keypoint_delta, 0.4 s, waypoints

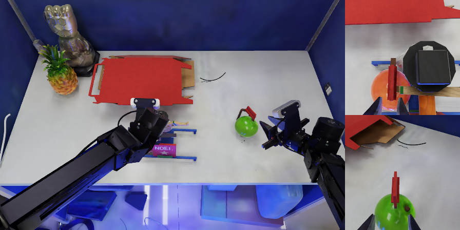R 293 692 400, -47 43 78, 86 0 52, 30. L -71 684 369, 4 76 65, 100 0 -5, 15. Camera 846, 0 85 52, 100 0 0

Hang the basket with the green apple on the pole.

R482515528505500503497500498 L455476480516483517478483517
